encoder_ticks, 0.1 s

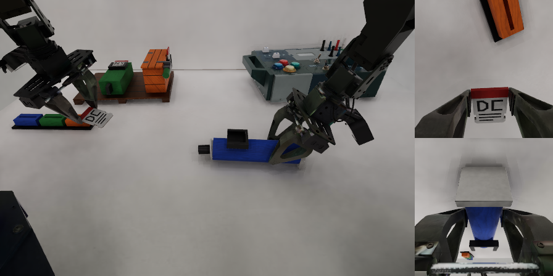R joints 21 20 51 80 25 40, 250 -94 25, 4 49 -87, -100 9 0, 43. L joints 4 10 45 -23 27 -44, 319 280 75, 17 -15 -97, 91 -37 22, 39. Camera -111 29 324, 80 1 -60, 0 -100 -1
2283,2278,2628,2963,2337,2499,43,2096,2167,2558,1790,2355,1549,39

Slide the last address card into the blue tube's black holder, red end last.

2283,2278,2628,2963,2337,2499,32,2007,2153,2570,1830,2354,1394,28
